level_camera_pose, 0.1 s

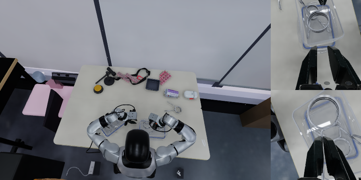R 132 1052 304, -44 90 -1, 41 21 89, 4. L 7 1030 332, 70 70 -12, -17 0 -99, 17. Camera 1175, 0 87 49, 100 -1 0
R533763326456590499541521589004 L502758333570570488483500401017

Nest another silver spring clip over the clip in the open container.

R532763324455589497538522590000 L502758333570570488483500401018
